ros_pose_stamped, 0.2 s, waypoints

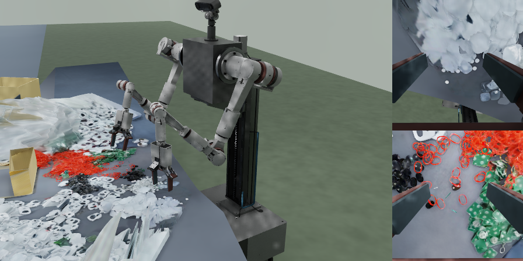R 500 -165 93, 32 12 -94, 36 -93 0, 78. L 502 317 93, -1 0 -100, 28 -96 0, 78. Base. Camera 1169 1621 872, -50 -79 -34, -84 54 0
right_pose: {position: {x: 0.5002, y: -0.1646, z: 0.0930}, orientation: {x: -0.969, y: -0.179, z: -0.169, w: 0.029}}
right_gripper: {position: 0.0781}
left_pose: {position: {x: 0.5022, y: 0.3169, z: 0.0925}, orientation: {x: 0.990, y: 0.142, z: -0.004, w: 0.000}}
left_gripper: {position: 0.0782}
base: {forward: 0.0000, left: 0.0000, turn_left: 0.000}

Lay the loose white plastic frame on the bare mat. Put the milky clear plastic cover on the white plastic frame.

right_pose: {position: {x: 0.5004, y: -0.1646, z: 0.0929}, orientation: {x: -0.969, y: -0.179, z: -0.169, w: 0.029}}
right_gripper: {position: 0.0763}
left_pose: {position: {x: 0.5022, y: 0.3169, z: 0.0925}, orientation: {x: 0.990, y: 0.142, z: -0.004, w: 0.001}}
left_gripper: {position: 0.0757}
